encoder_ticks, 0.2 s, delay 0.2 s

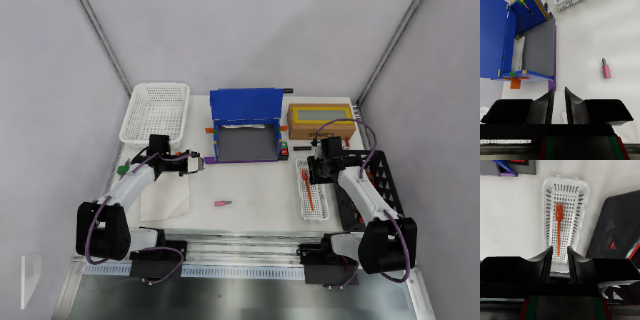R joints 7 71 49 -43 -1 0, 256 -270 100, 43 7 -90, 13 -99 -2, 30. L joints -7 74 45 -25 52 76, 290 162 137, 27 -83 -48, -91 -6 -41, 20. Camera -171 2 960, 51 2 -86, 3 -100 0
2130,2856,2607,1563,2038,2054,30,1973,2892,2554,1766,2639,2909,20

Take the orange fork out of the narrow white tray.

2155,2882,2592,1596,2061,2080,29,1973,2892,2554,1766,2639,2909,20
